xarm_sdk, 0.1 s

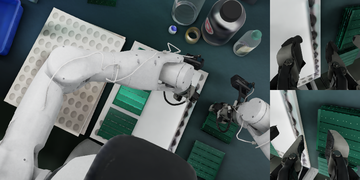R 397 -198 68, 2 37 -93, -5 -93 -37, 37. L 404 -92 68, -2 -37 -93, -5 -93 37, 38. Camera 181 18 1255, 14 6 -99, 41 -91 0
right.set_servo_cartesian([396.8, -198.1, 67.7, -158.3, -0.2, -3.2])
right.set_gripper_position(265)
left.set_servo_cartesian([403.9, -92.4, 68.1, 158.4, 0.0, -3.2])
left.set_gripper_position(269)

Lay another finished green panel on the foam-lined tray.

right.set_servo_cartesian([387.2, -231.5, 69.5, -158.3, -0.2, -4.1])
right.set_gripper_position(262)
left.set_servo_cartesian([393.9, -128.6, 69.9, 158.0, -0.2, -3.7])
left.set_gripper_position(261)
